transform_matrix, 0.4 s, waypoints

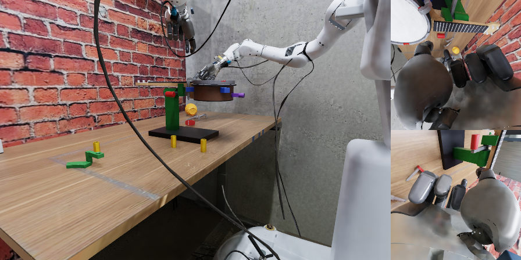R 638 -184 255, -27 84 -47, -76 11 64, 30, tips -66 -143 229, -61 -181 228, -30 -140 134, -6 -137 139, 10 -146 127. L 525 75 354, 5 -26 -96, 84 -51 18, 29, tips -60 151 218, -58 189 218, -28 153 120, -7 157 116, 12 161 110. Camera 28 820 242, 52 -83 -22, -85 -53 0
right matrix: -0.589 -0.761 -0.272 0.638 -0.533 0.113 0.838 -0.184 -0.607 0.639 -0.472 0.255; gripper: 0.030; thumb: -0.066 -0.143 0.229; index: -0.061 -0.181 0.228; middle: -0.030 -0.140 0.134; ring: -0.006 -0.137 0.139; little: 0.010 -0.146 0.127
left matrix: 0.541 0.840 0.050 0.525 0.819 -0.512 -0.259 0.075 -0.192 0.181 -0.965 0.354; gripper: 0.029; thumb: -0.060 0.151 0.218; index: -0.058 0.189 0.218; middle: -0.028 0.153 0.120; ring: -0.007 0.157 0.116; little: 0.012 0.161 0.110

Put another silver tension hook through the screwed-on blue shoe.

right matrix: -0.669 -0.742 0.030 0.674 -0.548 0.520 0.655 -0.317 -0.502 0.422 -0.755 0.188; gripper: 0.032; index: -0.061 -0.180 0.228
left matrix: 0.306 0.952 -0.023 0.531 0.762 -0.259 -0.593 0.076 -0.571 0.164 -0.805 0.394; gripper: 0.032; thumb: -0.059 0.151 0.218
